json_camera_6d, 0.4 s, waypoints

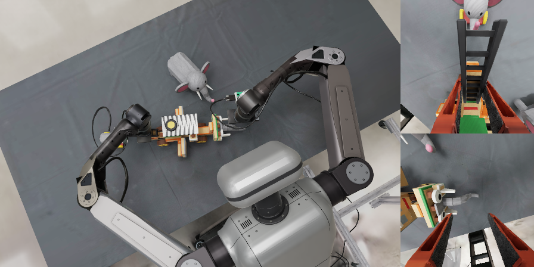R 150 -45 1145, 0 18 98, 100 -9 2, 62. L -210 -2 1192, -8 21 97, -9 -97 21, 31. Camera 1281, 0 -21 -98
{"right": {"position": [0.150, -0.045, 1.145], "rotation": [-0.093, -0.979, 0.181, 0.996, -0.091, 0.019], "gripper": 0.062}, "left": {"position": [-0.210, -0.002, 1.192], "rotation": [-0.993, 0.073, -0.093, -0.091, -0.974, 0.206], "gripper": 0.031}}

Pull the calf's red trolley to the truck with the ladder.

{"right": {"position": [0.151, -0.044, 1.145], "rotation": [-0.095, -0.979, 0.182, 0.995, -0.093, 0.019], "gripper": 0.062}, "left": {"position": [-0.220, 0.009, 1.193], "rotation": [-0.990, 0.071, -0.120, -0.098, -0.966, 0.237], "gripper": 0.026}}
